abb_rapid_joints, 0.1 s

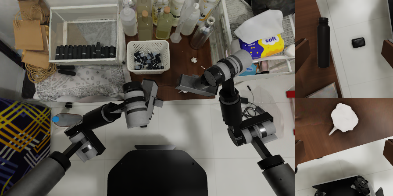R joints 149 -103 -111 -75 12 130 45, 557 -139 95, 7 -2 -100, -26 -97 0, 74. L joints -127 -109 147 -95 -35 115 26, 487 21 99, -6 -25 -97, -97 23 0, 70. Torso joints 203. Base. Camera 411 51 816, 15 0 -99, -1 -100 0
T_ROB_R: MoveAbsJ [149.0,-102.7,-111.3,-74.8,12.2,129.7,45.2], vmax, fine, tool0;
T_ROB_R: g_MoveTo 74.0;
T_ROB_L: MoveAbsJ [-126.5,-109.1,147.0,-94.9,-34.8,114.6,25.8], vmax, fine, tool0;
T_ROB_L: g_MoveTo 70.0;
Set_torso [203.0];
Set_base [0.0,0.0,0.0];

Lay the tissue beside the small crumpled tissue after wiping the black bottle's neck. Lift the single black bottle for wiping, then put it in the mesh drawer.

T_ROB_R: MoveAbsJ [148.9,-102.4,-111.1,-73.0,12.4,128.6,44.7], vmax, fine, tool0;
T_ROB_R: g_MoveTo 68.6;
T_ROB_L: MoveAbsJ [-128.5,-107.6,149.4,-92.7,-36.7,112.2,25.2], vmax, fine, tool0;
T_ROB_L: g_MoveTo 60.7;
